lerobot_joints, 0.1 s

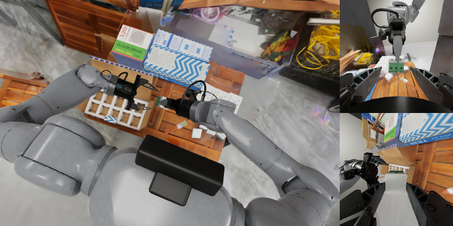R joints -59 -50 15 -110 118 26 -26, 252 110 226, 1 78 -63, 17 -62 -77, 42. L joints 107 -33 -71 -91 -31 -33 -59, 252 154 225, 14 -95 -28, -99 -10 -13, 70. Camera 71 18 1021, 19 7 -98, 38 -92 1
{"right_j1.pos": -58.6, "right_j2.pos": -50.0, "right_j3.pos": 15.2, "right_j4.pos": -110.0, "right_j5.pos": 117.8, "right_j6.pos": 25.9, "right_j7.pos": -25.5, "right_grip.pos": 51, "left_j1.pos": 106.9, "left_j2.pos": -32.8, "left_j3.pos": -70.5, "left_j4.pos": -90.5, "left_j5.pos": -30.6, "left_j6.pos": -32.9, "left_j7.pos": -59.3, "left_grip.pos": 85}

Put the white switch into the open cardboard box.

{"right_j1.pos": -58.6, "right_j2.pos": -50.0, "right_j3.pos": 15.2, "right_j4.pos": -110.0, "right_j5.pos": 117.8, "right_j6.pos": 25.9, "right_j7.pos": -25.5, "right_grip.pos": 0, "left_j1.pos": 105.7, "left_j2.pos": -34.7, "left_j3.pos": -69.5, "left_j4.pos": -90.9, "left_j5.pos": -28.8, "left_j6.pos": -31.7, "left_j7.pos": -58.2, "left_grip.pos": 84}
